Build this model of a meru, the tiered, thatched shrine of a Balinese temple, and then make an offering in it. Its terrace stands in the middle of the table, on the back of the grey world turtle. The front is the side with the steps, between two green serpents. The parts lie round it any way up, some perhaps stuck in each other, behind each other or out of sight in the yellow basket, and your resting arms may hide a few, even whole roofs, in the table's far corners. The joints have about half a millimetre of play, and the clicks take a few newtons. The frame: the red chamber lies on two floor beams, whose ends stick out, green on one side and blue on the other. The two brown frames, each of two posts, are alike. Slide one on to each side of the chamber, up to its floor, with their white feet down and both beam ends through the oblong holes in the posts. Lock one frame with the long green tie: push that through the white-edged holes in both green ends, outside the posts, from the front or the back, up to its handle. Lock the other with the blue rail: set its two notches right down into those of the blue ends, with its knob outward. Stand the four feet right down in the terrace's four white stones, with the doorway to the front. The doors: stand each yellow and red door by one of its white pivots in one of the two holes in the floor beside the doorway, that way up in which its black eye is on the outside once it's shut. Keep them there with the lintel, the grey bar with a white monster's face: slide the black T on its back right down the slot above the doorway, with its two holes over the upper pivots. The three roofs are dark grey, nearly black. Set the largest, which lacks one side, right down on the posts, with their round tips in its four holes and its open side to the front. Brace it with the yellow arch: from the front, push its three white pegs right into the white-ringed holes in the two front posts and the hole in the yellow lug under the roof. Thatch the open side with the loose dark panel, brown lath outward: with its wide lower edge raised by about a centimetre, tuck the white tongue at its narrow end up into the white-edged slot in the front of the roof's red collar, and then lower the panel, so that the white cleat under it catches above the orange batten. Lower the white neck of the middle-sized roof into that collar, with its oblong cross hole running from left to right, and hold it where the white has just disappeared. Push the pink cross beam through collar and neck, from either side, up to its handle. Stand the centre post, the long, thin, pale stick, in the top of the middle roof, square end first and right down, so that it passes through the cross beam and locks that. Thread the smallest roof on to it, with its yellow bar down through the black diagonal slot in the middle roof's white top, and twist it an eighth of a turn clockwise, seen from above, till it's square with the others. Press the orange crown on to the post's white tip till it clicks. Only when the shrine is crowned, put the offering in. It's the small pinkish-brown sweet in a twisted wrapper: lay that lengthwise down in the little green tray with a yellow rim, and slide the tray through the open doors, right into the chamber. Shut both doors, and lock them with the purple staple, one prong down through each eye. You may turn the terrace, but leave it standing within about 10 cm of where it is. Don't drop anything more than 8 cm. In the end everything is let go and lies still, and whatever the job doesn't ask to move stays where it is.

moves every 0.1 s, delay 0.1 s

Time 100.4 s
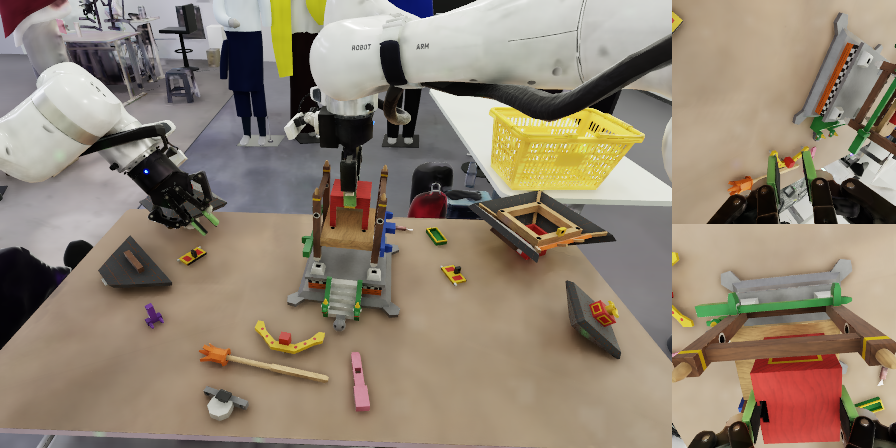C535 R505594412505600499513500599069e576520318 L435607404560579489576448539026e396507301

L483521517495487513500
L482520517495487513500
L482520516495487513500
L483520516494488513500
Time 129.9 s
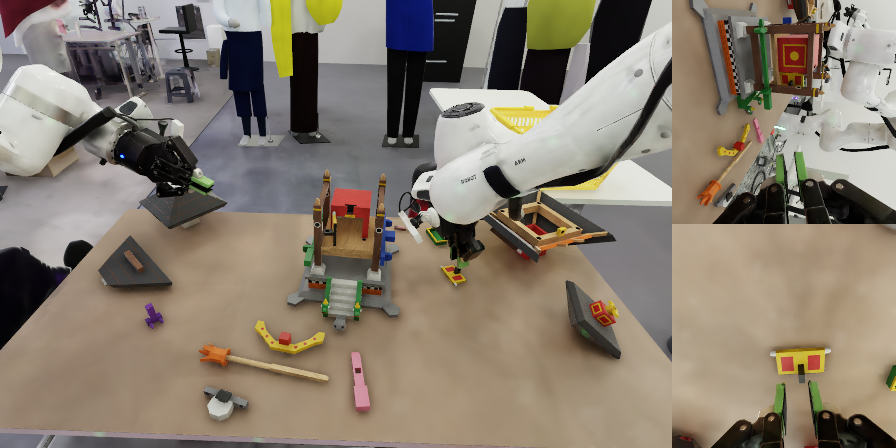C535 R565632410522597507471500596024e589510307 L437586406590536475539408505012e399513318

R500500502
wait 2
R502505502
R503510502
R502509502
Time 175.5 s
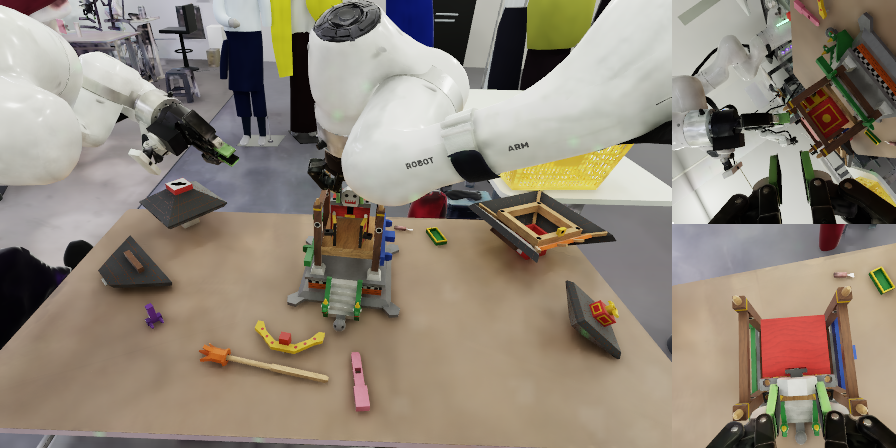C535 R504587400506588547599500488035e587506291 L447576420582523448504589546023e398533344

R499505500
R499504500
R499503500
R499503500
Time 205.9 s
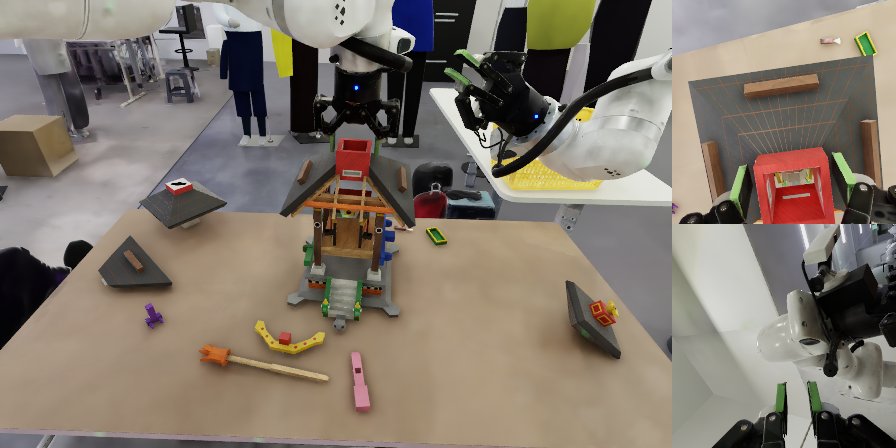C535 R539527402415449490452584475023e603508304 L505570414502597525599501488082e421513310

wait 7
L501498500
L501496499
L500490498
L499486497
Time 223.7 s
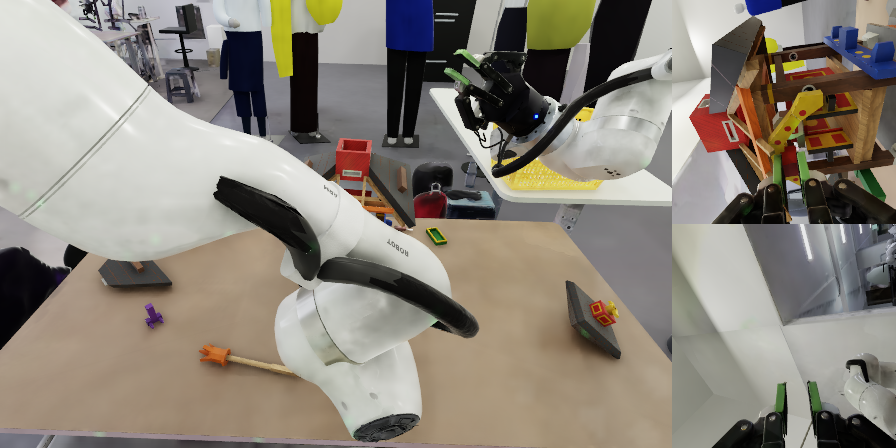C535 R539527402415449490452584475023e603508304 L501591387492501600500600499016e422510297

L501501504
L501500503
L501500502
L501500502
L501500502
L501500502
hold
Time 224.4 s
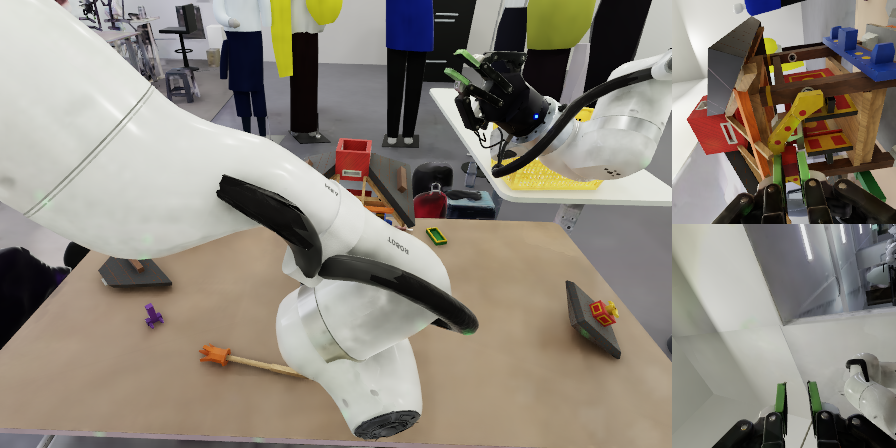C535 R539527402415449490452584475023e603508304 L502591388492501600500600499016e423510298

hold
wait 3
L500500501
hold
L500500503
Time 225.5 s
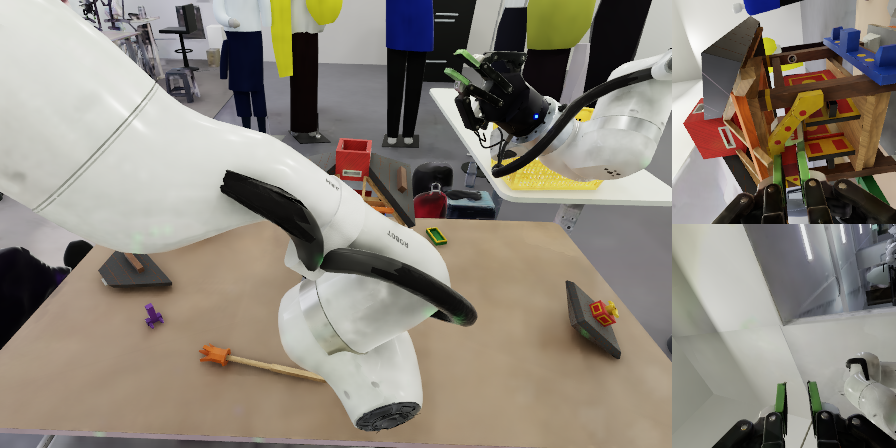C535 R539527402415449490452584475023e603508304 L502591390491502600500600498016e423510299

L500500502
hold
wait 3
L499501501499500500514
L499501501499500500508
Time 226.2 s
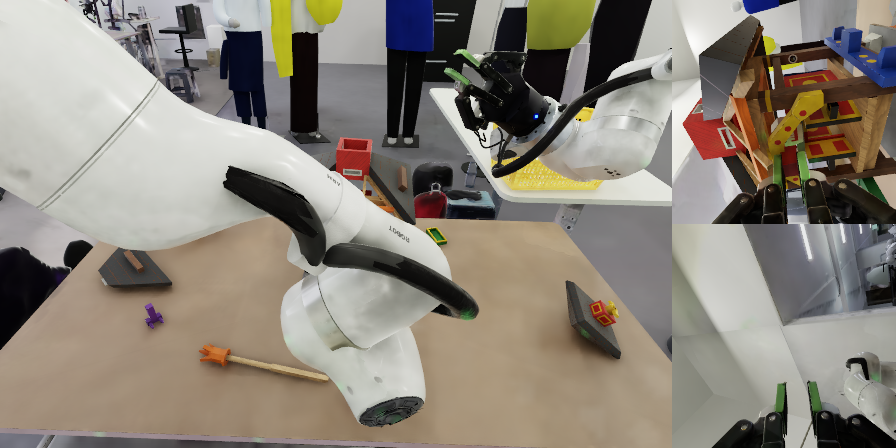C535 R539527402415449490452584475023e603508304 L502591391491502600500600498016e423510299

L499501501500500500509
hold
hold
hold
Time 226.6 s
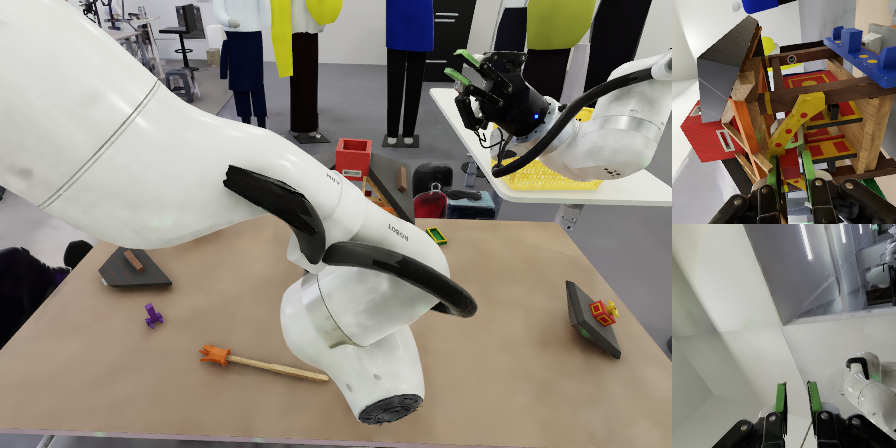C535 R539527402415449490452584475023e603508304 L502592391491502600500600498024e423510299

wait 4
L501500497
L501499495
L501499489
L500500484
L500500488
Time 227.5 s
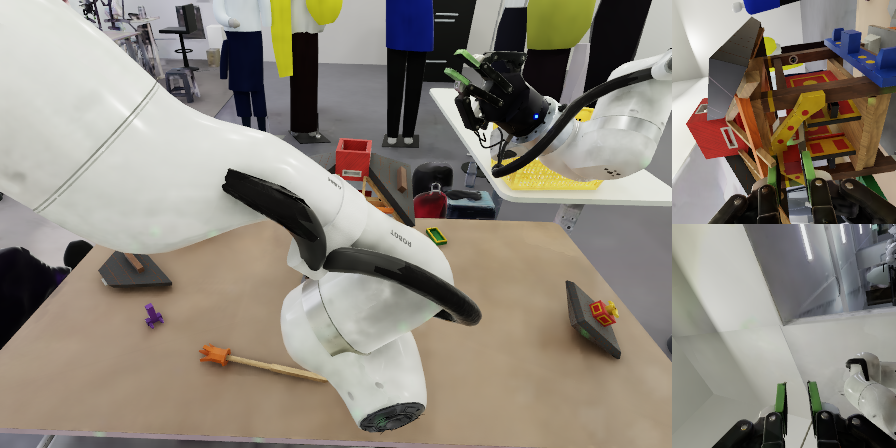C535 R539527402415449490452584475023e603508304 L503591387491501600500600499024e423510298

L500501490
L499502492
L500502489
L500500490
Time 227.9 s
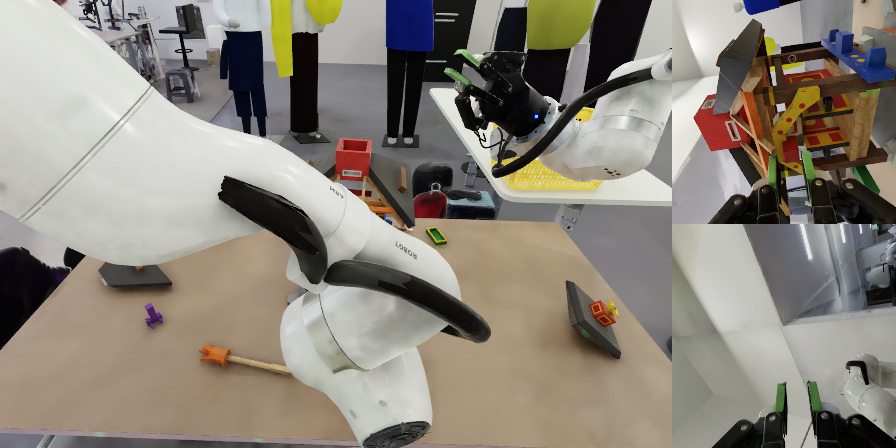C535 R539527402415449490452584475023e603508304 L503591383491501600500600499024e423510296

L500500492
L499501495
L499501494
L499501493
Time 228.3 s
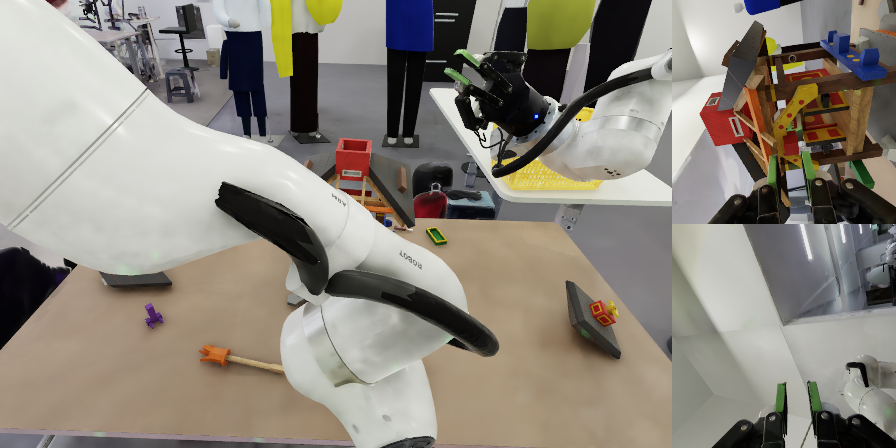C535 R539527402415449490452584475023e603508304 L503591381491501600500600499024e423509295

L500501493
L500501496
hold
hold
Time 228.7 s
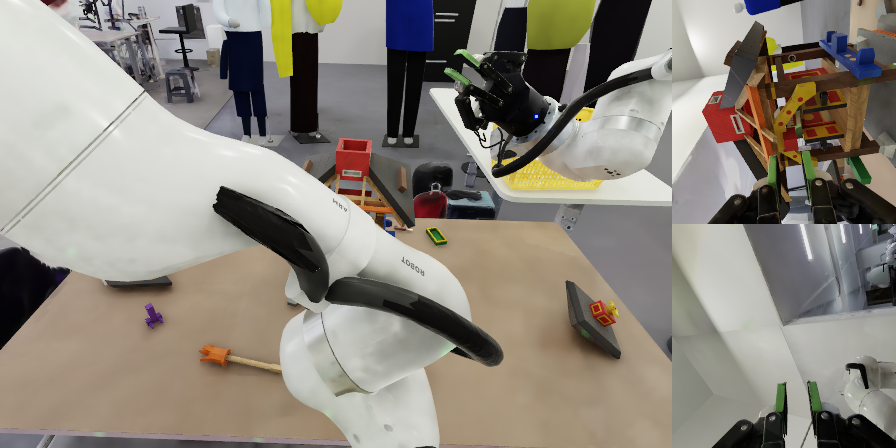C535 R539527402415449490452584475023e603508304 L503591380491501600500600499024e423509294

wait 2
L500502499498501501510
L501504498497502502510
L500506496494506505508
L500509494491508508500
L500510493489510509500
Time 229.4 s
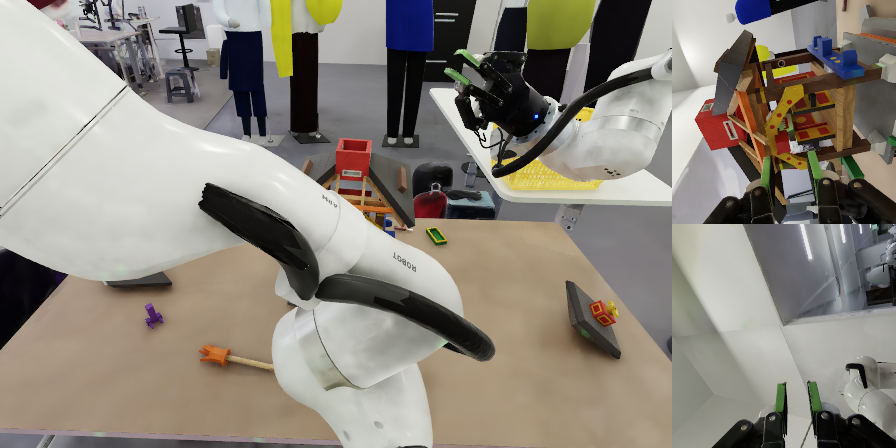C535 R539527402415449490452584475023e603508304 L504594378498509600492599490035e419508291

L500510493489510509500
L501512493489511508500
L500511494489510508500
L501511493489510509500
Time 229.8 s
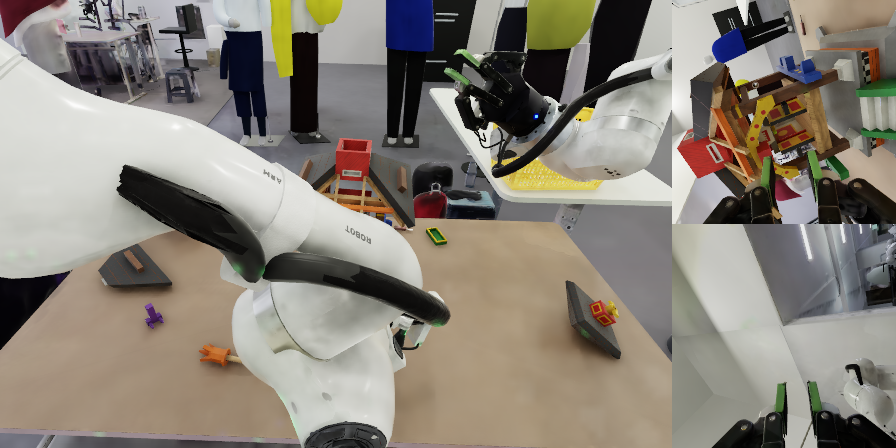C535 R539527402415449490452584475023e603508304 L505598375510525596478595477035e412505283

L500512493489510509500
L500512492489511509500
L500512492489511509500
L500512492488511510500
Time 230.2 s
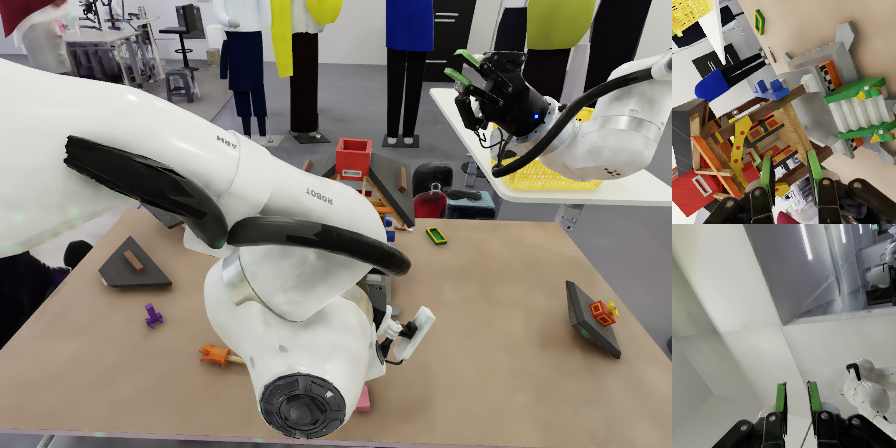C535 R539527402415449490452584475023e603508304 L505603371520542588462586468035e408505279

L501512492488511510500
L501511492488511509500
L500512492489510509500
L500512492489510509500
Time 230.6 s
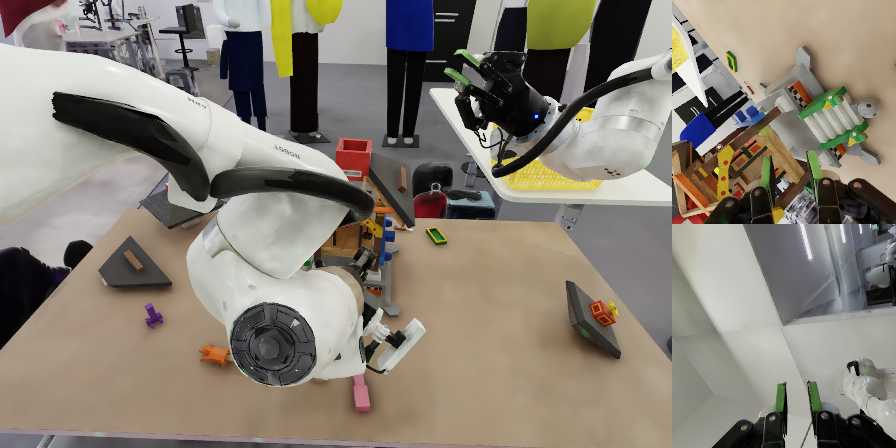C535 R539527402415449490452584475023e603508304 L506608368526559576445574461035e406504278

L500511492489510509500
L501512493489510509500
L500513492489510509500
L501513490488511509500
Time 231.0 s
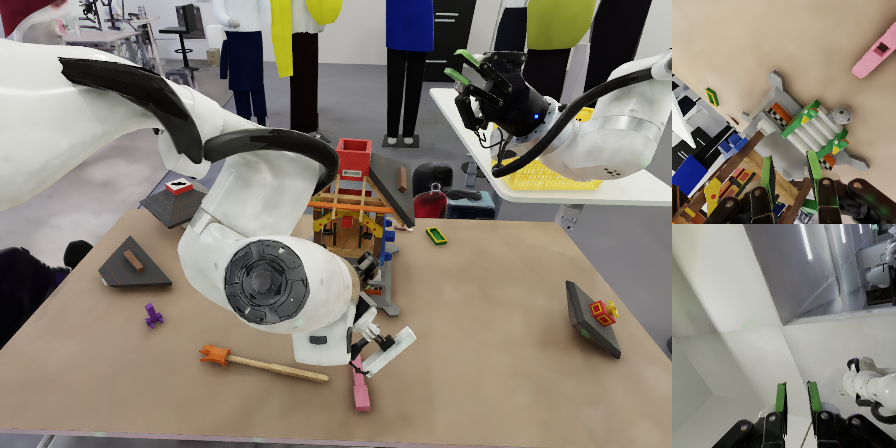C535 R539527402415449490452584475023e603508304 L506613365528573562431560460035e405504281

L501512490488511510500
L501512491488511510500
L502513490488511510500
L501512491488511509500
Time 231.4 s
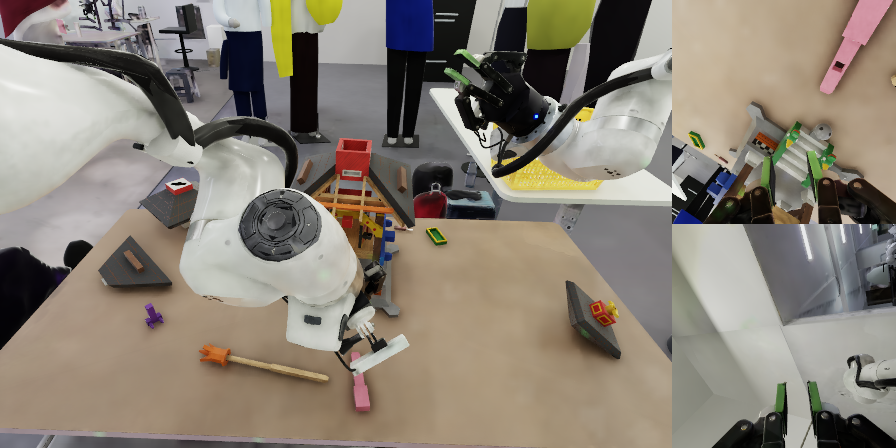C535 R539527402415449490452584475023e603508304 L507618361525586544417543464035e406504284

L501511491488511509500
L501511491488511509500
L502511491488511510500
L502511492488511509500
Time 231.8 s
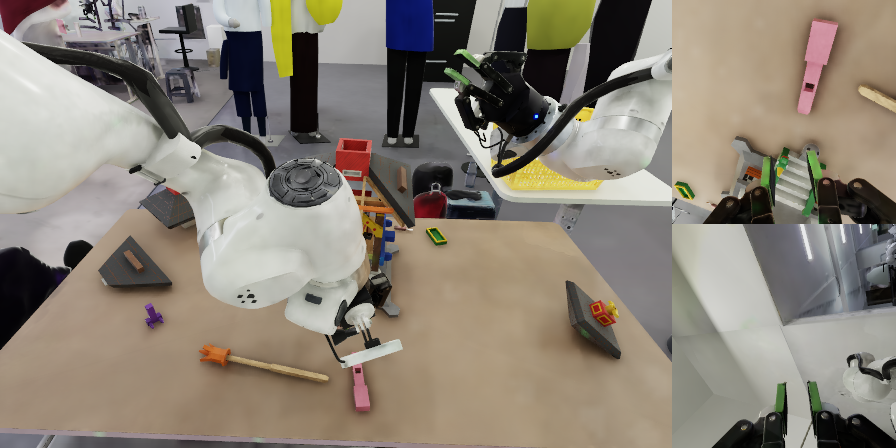C535 R539527402415449490452584475023e603508304 L507623357519595526408526472035e408505288

L502511492488511509500
L501511493489510508500
L502508494491508507500
L502506496494506505500
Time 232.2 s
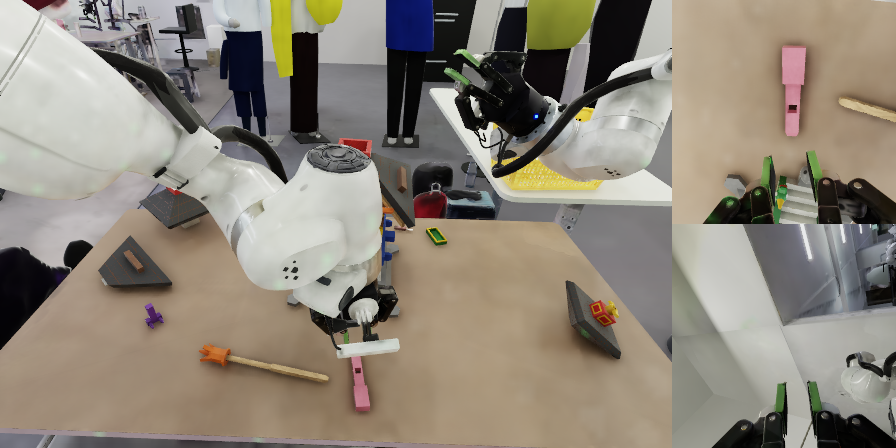C535 R539527402415449490452584475023e603508304 L507627354510599509402511482035e413506292

L501505496494506505500
L501505495494506505500
L502505496493506505500
L501504497496504503500
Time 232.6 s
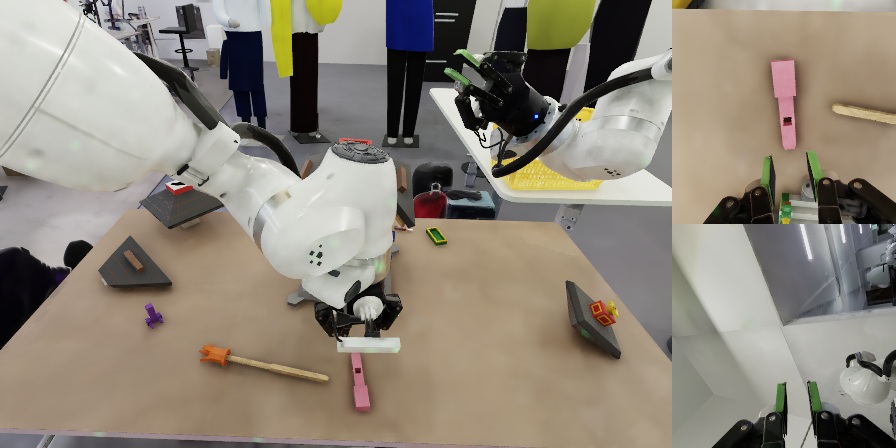C535 R539527402415449490452584475023e603508304 L507630353503600500401503490035e416507295

L500503498497503502500
L500503498497503502500
L501502498498502502500
L502501501
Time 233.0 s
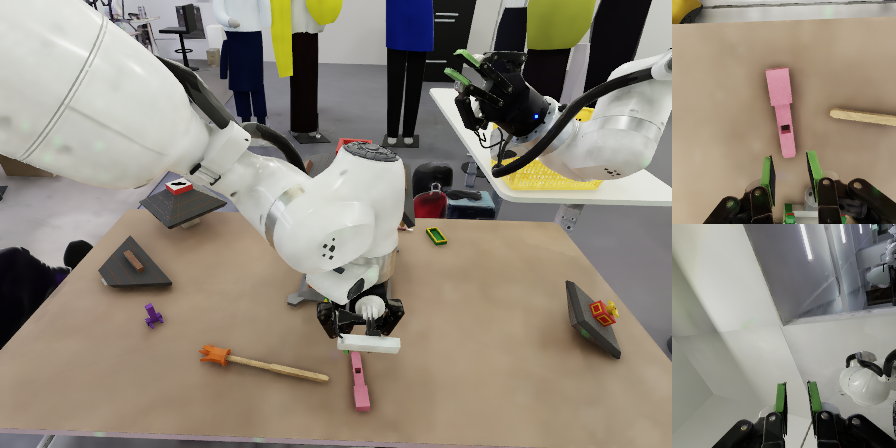C535 R539527402415449490452584475023e603508304 L507631352500600496400500493035e418508296

L499500500
hold
hold
hold
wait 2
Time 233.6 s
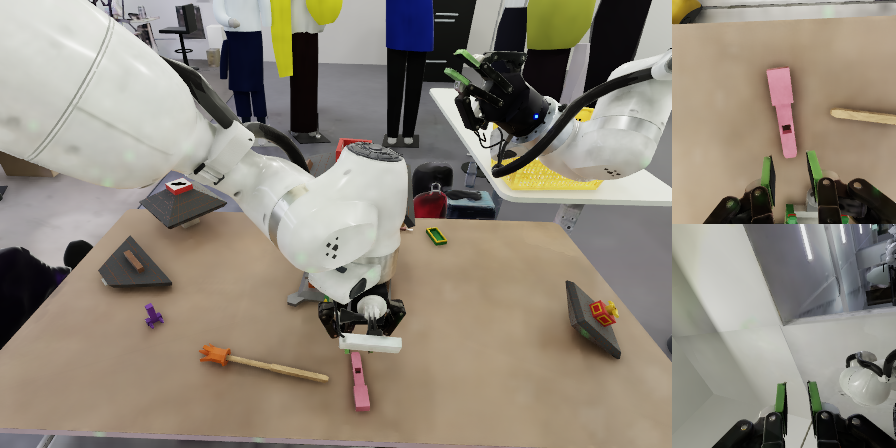C535 R539527402415449490452584475023e603508304 L507631352500600496400499493035e419508297

L500505500
L500509500
L500515500
L501515500
L501513500
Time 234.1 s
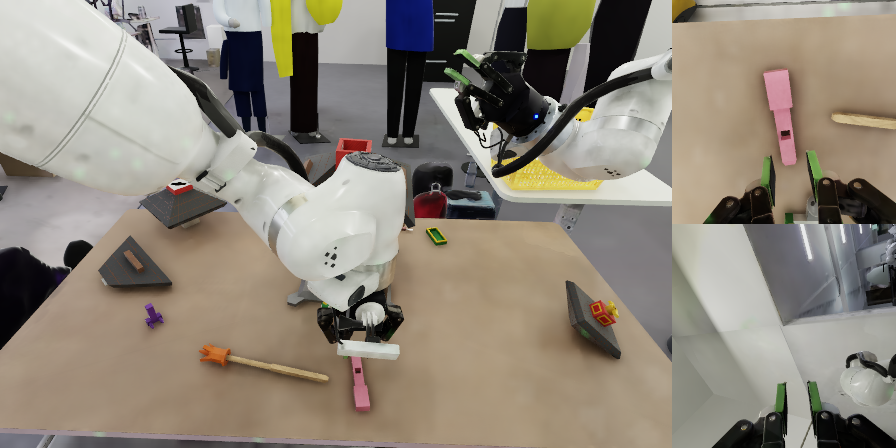C535 R539527402415449490452584475023e603508304 L507635351500600496400499493035e420509298

L501509501
L501508500
L501508500
L501508500
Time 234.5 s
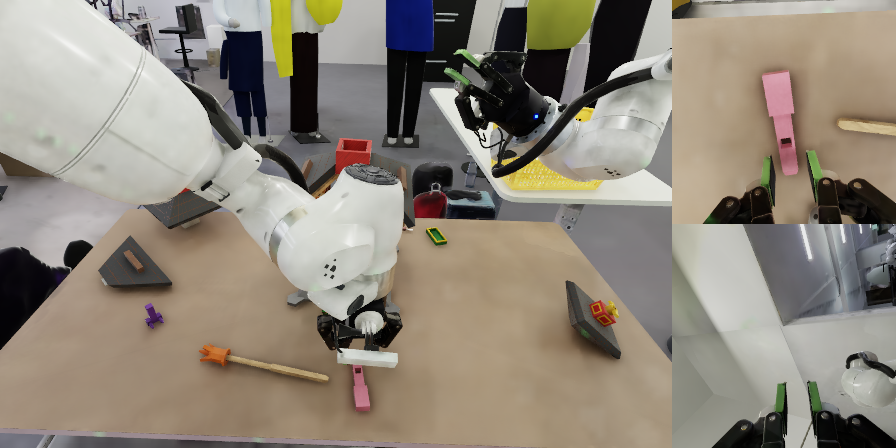C535 R539527402415449490452584475023e603508304 L507639351500600496400499493035e422510299

L501507500
L501505500
L501505500
L501503500
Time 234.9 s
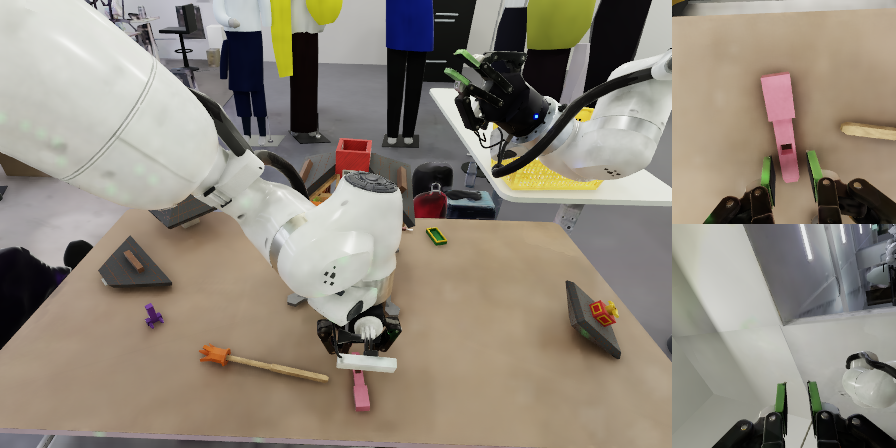C535 R539527402415449490452584475023e603508304 L507641351500600496400499493035e423510300

L501502501
L501501501500500500466
L501501500500500500466
L501501500500500500468
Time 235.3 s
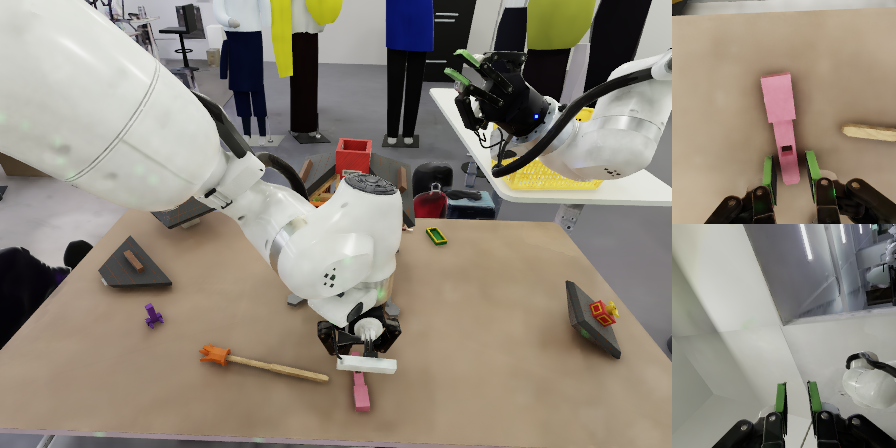C535 R539527402415449490452584475023e603508304 L507641351500600496400499493022e423510300

L501501501500500500478
L501500501500500500484
L500500500500500500484
L500500500500500500484
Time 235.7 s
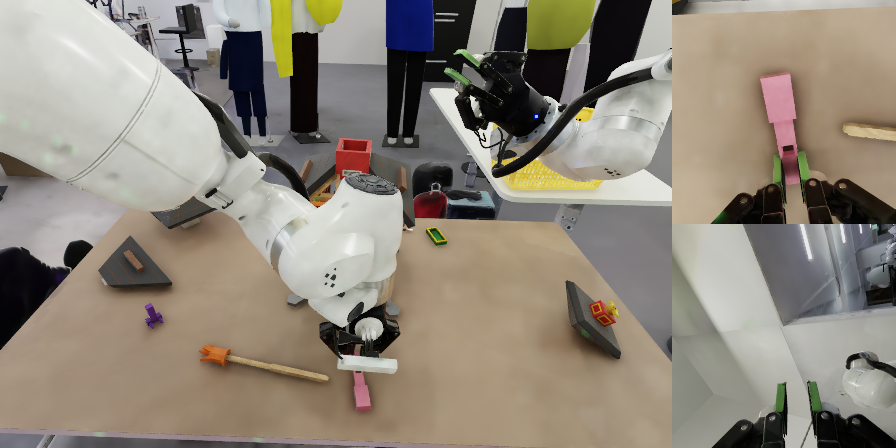C535 R539527402415449490452584475023e603508304 L507641352500600496400499493016e423510300

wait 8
R502503498501501498500 L500498500
R505505496502501496500 L500495500
R512511491504503492500 L500488500
R516515487506505489500 L499483500
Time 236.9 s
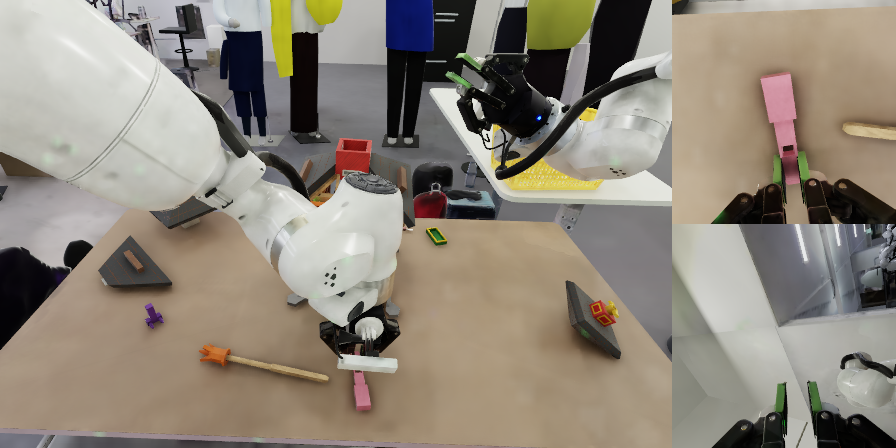C535 R541529401412454490456587479023e604507301 L507640352500600496400500493016e422510299

R517518484507506487500 L501474501500498499490
R515517483507505487500 L503468503500496498490
R512516485507505488500 L506464504500493497490
R511514487507505490500 L506464505500491497490
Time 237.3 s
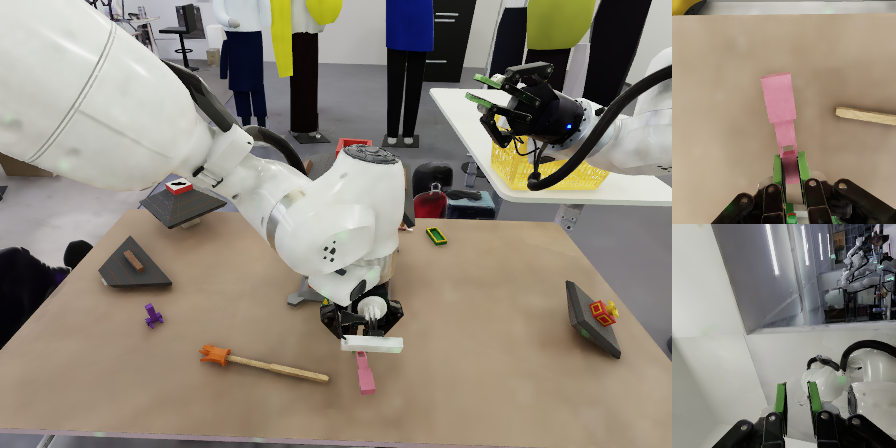C535 R548536395404471494472596492023e605505293 L508627353503600497401502487016e418508296

R509512488506504491500 L507469505500492498490
R510512489507505491500 L507468505500492497490
R512512489508506490500 L508467506500491497490
R511510489506505492500 L506471506500492497490
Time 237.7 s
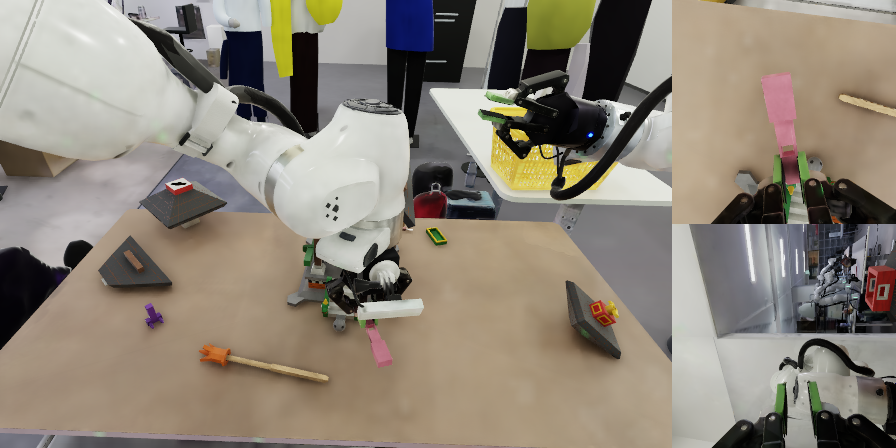C535 R552541391401485499485599504023e605503284 L511614356507600499404507474016e414507293

R511509490506504492500 L507471506500491497490
R512512492507504491500 L509469507500490496490
R513511492506505492500 L508469506501491496490
R513510490507505492500 L507469507501490496490
